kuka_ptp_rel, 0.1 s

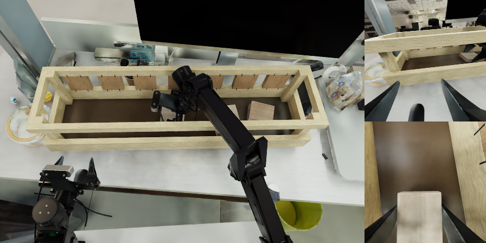R joints 30 145 140 -70 -20 -52, 444 24 71, 3 43 -90, 100 -8 -1, 77. L joints 0 1 -1 -4 2 0, 247 299 137, 99 -3 -14, -3 -100 0, 87. Camera 0 -2 892, 46 -2 -89, 1 -100 3

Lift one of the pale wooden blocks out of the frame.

R: PTP_REL {A1 0.03, A2 -0.10, A3 -0.82, A4 0.79, A5 0.01, A6 0.03}
R: GRIP(35.5)
